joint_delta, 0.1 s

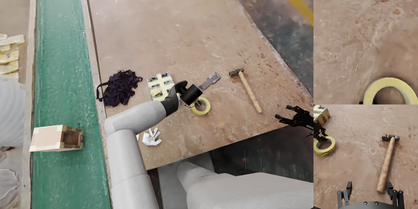R joints -63 29 55 -119 35 18 50, 259 -416 178, 75 34 -57, 41 -91 -1, 71. L joints -71 13 103 -75 -84 44 9, 445 -84 28, 21 -36 -91, -87 -49 -1, 20. Camera 186 164 778, 34 -1 -94, -17 -98 -5

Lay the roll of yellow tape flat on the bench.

L502500500500500500499480
